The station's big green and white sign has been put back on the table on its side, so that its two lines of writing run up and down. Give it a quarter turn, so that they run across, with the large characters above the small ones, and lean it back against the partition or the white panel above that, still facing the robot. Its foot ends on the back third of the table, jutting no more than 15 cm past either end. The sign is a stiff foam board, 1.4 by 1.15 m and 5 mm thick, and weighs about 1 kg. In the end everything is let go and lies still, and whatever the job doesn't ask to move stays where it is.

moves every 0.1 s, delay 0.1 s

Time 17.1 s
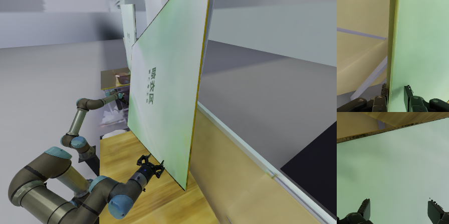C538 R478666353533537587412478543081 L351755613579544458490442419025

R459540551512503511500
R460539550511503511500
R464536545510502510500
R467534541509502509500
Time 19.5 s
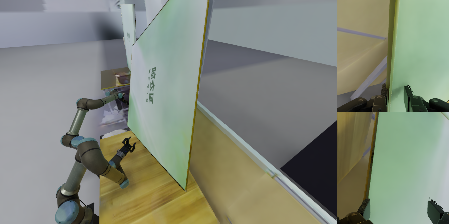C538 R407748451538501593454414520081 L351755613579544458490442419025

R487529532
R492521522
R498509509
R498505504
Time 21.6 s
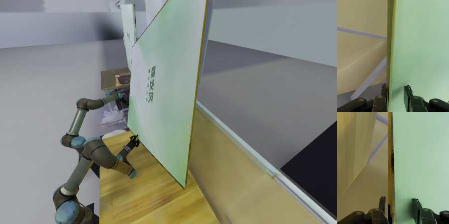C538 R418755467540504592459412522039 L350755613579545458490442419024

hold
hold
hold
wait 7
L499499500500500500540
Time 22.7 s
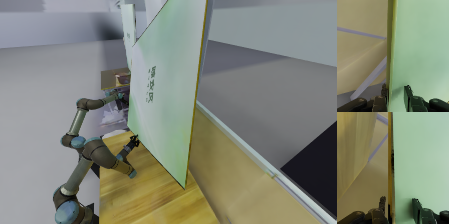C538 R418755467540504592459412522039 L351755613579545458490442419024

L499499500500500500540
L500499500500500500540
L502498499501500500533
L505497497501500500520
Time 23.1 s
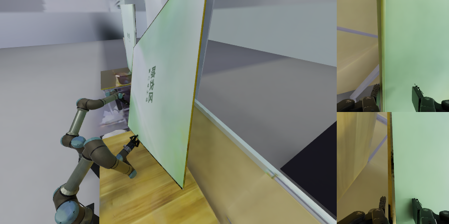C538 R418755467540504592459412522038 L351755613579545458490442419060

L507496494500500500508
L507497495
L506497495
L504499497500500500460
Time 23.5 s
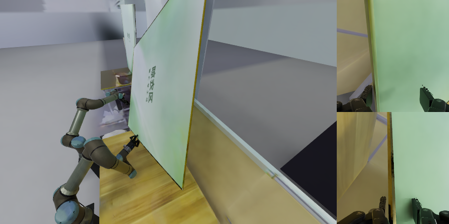C538 R418755467540504592458412522038 L353754611579545458490442419068

L503499497500500500460
L502499499500500500460
R496501502 L502500500499501500460
R494501504 L500500500500500500466
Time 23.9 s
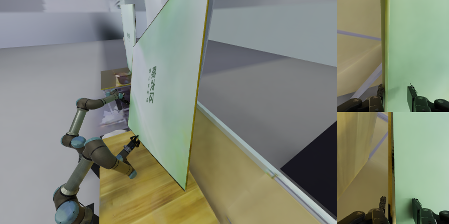C538 R420755465542504591459412522038 L352753612580545459490443419026

R493501505 L500500500500500500474
R493500505 L500502502500500500478
R492500507500498500466 L499501499500500500480
R492500505500498500466 L502501500499500500480
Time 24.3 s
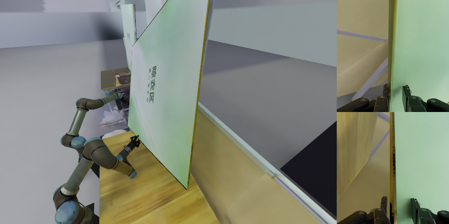C538 R420755465542504591459412523033 L352753613580545460490443418020

R491499509500497500469 L500502498499500500480
R491502504500497500470 L502501500
R491501506500497500470
R492502502 L503502498
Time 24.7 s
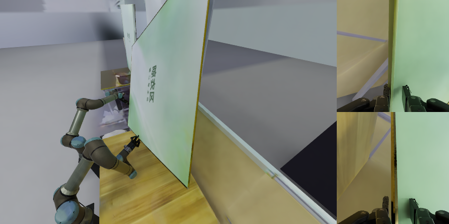C538 R419755465541503591458412522030 L351753614580545460490443418019

R496501501 L502503497
R496501501 L502502497
R496501502 L502502498
R496501502 L502501498
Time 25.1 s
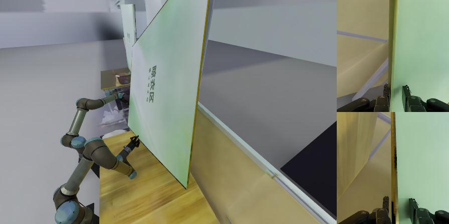C538 R419755465541503591458412522030 L351753613580544460490443418019

R496501502 L502501498
R496501502 L502501498
R496501502 L502501498
R497499502 L503500498
R498498502 L503498499
R500494502 L504494499
R501491503 L504491500
R504487501 L505489498
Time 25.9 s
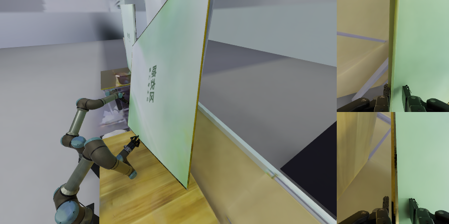C538 R419754465541504591458412522030 L352752614580544460490443418019

R505485500 L506487497
R508481495 L510485493
R510478492499499500490 L512484490
R514475486498499500490 L515484483498500500490
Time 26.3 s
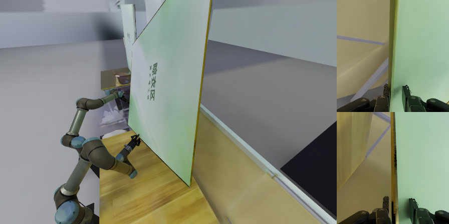C538 R423748464540504591458412522030 L355746612580544459490443419019

R516474483498498499490 L515484479
R519473477498498499490 L517484473497499499490
R520471475498498499490 L519483471
R522467472497499499490 L521482468497499499490
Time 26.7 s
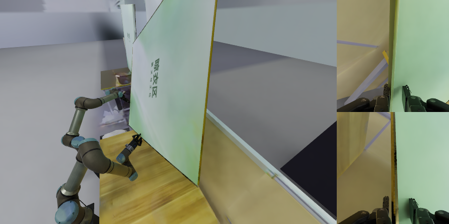C538 R430738456539506592457413524030 L360741604581543459491441420019

R524465471497499499490 L523480467497499499490
R525463471498498499490 L523478466497499499490
R525463472498498499490 L523477467498499499490
R524462473498498499490 L523475469498499499490
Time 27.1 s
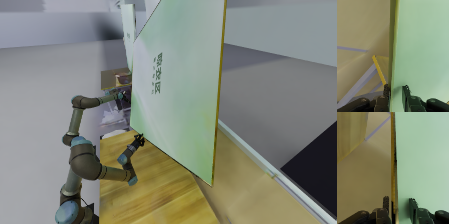C538 R439726447538508592456414526029 L368734593581541459491439421019

R524460474497499499490 L523475469497499499490
R525463472498498499490 L524477467497499498490
R526465470498498499490 L523480464497499498490
R525474464497498498490 L523491457497499498490
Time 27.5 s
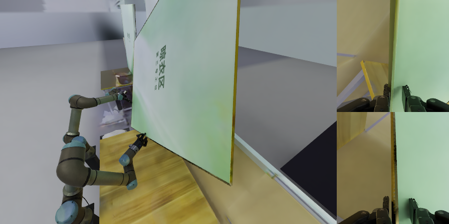C538 R449713437537510592455415528029 L376726582583538459491437423019

R524479460497498498490 L521498452497499499490
R523485456496498498490 L520505448496499499490
R523485456497498499490 L520504449496499499490
R522485457497498499490 L520505449496499498490
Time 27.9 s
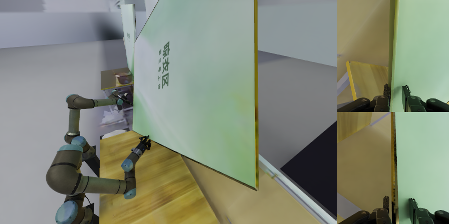C538 R460705420536514592452418531029 L384726563584535459491433426019

R523486457497498499490 L521505449497499498490
R523486457497498498490 L520505448497499498490
R523486457497498498490 L520505448496499499490
R523486458497498499490 L520505448496499499490
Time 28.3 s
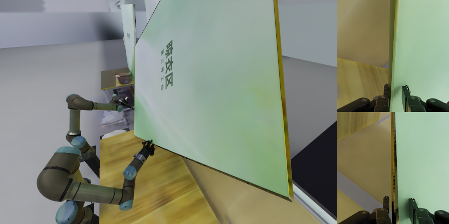C538 R469700404535517592450420533029 L392728545585532459491431428019

R522486458497498499490 L520505449496499499490
R522486459497498499490 L520506449497499498490
R522487459497498498490 L520506449497499498490
R522486459497498498490 L520506448497499498490
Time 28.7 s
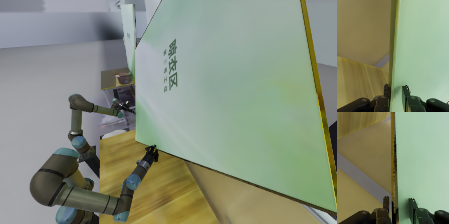C538 R478695388533520592449422536029 L399730527587528459491428431018

R522486459497498498490 L520507448496499499490
R521486459497497499490 L520507448496499499490
R521487460497497499490 L520508448496499499490
R521487460497498498490 L519508448497499499490
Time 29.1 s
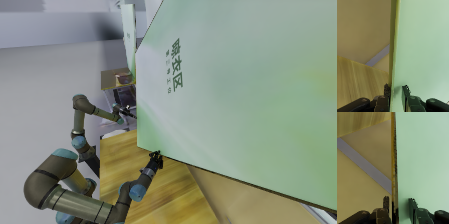C538 R486691375532523592447424538029 L406732511588525460491426434018

R522487460498498498490 L519508448497499499490
R521487460498498498490 L519507448497499499490
R521487460498498499490 L520507448496499498490
R522490461497499499490 L520508448496499498490
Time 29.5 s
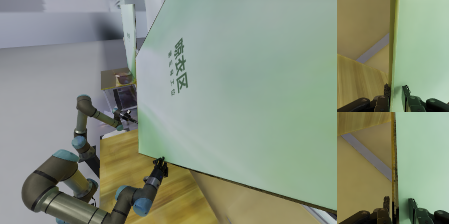C538 R495686358530526592444427540028 L414735490589522461491423437018

R523490461497499499490 L520508448497500498490
R522492461497499499490 L519507448497500499490
R522491461497498499490 L519507448497499499490
R522492461497498499490 L519507448496499499490
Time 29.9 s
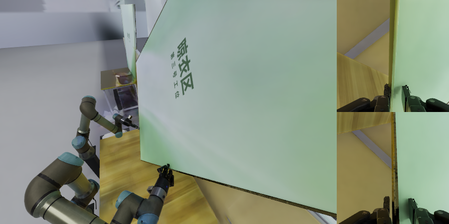C538 R504682343530530591442430542028 L421738472590519461491421440018

R522492461497498499490 L519507448497499498490
R521493461 L519507448497499498490
R521493461498499499490 L519507447497499498490
R521493461498499499490 L519507448497499499490
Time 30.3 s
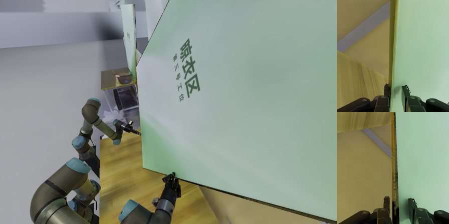C538 R511678330529532590440432543028 L427740456591516462490419442018

R522493461497498499490 L519507448497500499490
R521493462497498500490 L519507448497499499490
R521493462497498500490 L519508448497499498490
R520494463497499500490 L518507451497499498490
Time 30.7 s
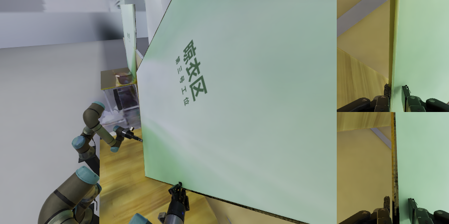C538 R519675316528535589438435545027 L434743438592514463490417445018

R519495465498499499490 L517506453497500498490
R516498470498499499490 L515507459497499499490
R513501473 L512508463
R509505479499499500490 L508510471498499499490
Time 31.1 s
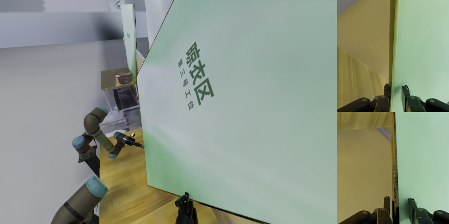C538 R526673304527537589437438546027 L440746422592511464490415448018

R506508482 L506510475
R503509489 L503510483
R501510492499500501490 L501509488
R499509497 L499507494
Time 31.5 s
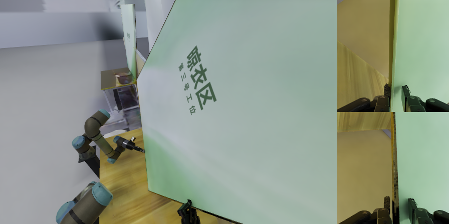C538 R528675297527538588436439546027 L442750414593510464490415449018

R498509498 L499506496
R497505500 L499503498
R498505501 L499503498
R498503501 L499501498
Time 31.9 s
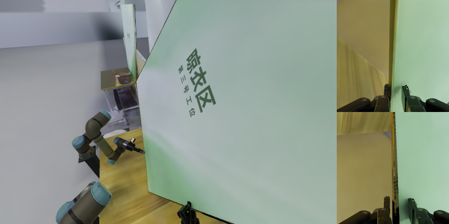C538 R528677296527539588436439547027 L442752413593510464490415449018

R499502502 L499500498
R499500502 L500499498
L500499498
R499500502 L500499499
R499500502 L500499499
R499500502 L500499499
R499500502 L500499499
R499500502 L500499499
R499500502 L500498499
R499500502 L500498499
L500499498
R499500502 L500499499
R498502501 L500500498
R498503501 L499502498
R498504501 L499503498
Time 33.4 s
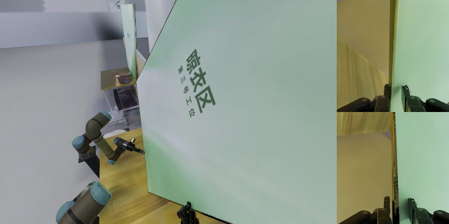C538 R527678296527539588436439547027 L441753413593510464490415449018

R498504502 L498502498
R498504501 L499502498
R498504501 L499502498
R498504501501499501540 L500503498
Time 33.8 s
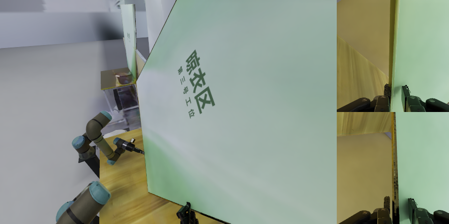C538 R527679296527539588436439547027 L441754413593510464489415449018

R498504501501499501540 L500503498
R499504501501499501540 L500502498
R501502501500500500540
R501501501500500500533
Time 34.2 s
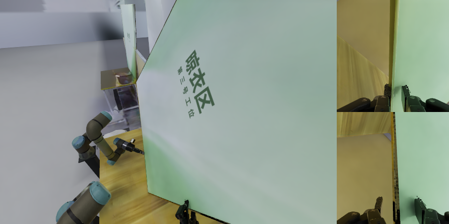C538 R526679296526539588436438546054 L441754412593510464489415449018

R501501501500500500520
R500499501500500500507
hold
hold
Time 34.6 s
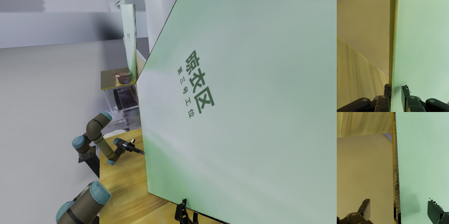C538 R527680296526539588436438546081 L441754412593510464489415449018

hold
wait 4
R494502497
R489503495501500499500
R476516498504498497500
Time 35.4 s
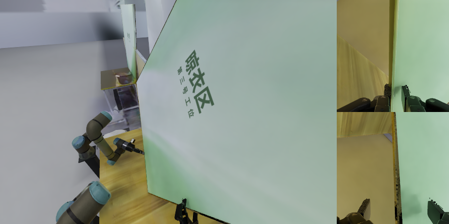C538 R526680296526539588436438546081 L441754412593510464489415449018

R468526503507497495500
R461541513509496494500
R460546518509496493500
R460552523509495494500
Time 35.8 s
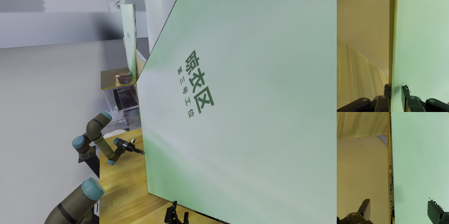C538 R514691298525529592431438538081 L441754412593510464489415449018

R462551524509495494500
R464552527509496494500
R465552528508496494500
R469548527506497496500
